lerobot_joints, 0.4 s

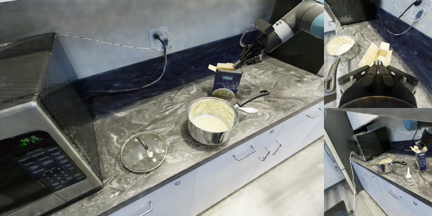R joints -211 -57 80 -111 -45 -92, 749 -85 154, 35 62 -70, 87 -49 0, 1. Camera 341 467 492, 68 -30 -67, -47 -88 -8
{"j1.pos": -210.6, "j2.pos": -57.3, "j3.pos": 79.7, "j4.pos": -111.1, "j5.pos": -45.0, "j6.pos": -91.8, "grip.pos": 2}

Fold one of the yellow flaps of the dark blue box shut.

{"j1.pos": -210.5, "j2.pos": -57.0, "j3.pos": 79.5, "j4.pos": -110.8, "j5.pos": -45.0, "j6.pos": -92.4, "grip.pos": 0}
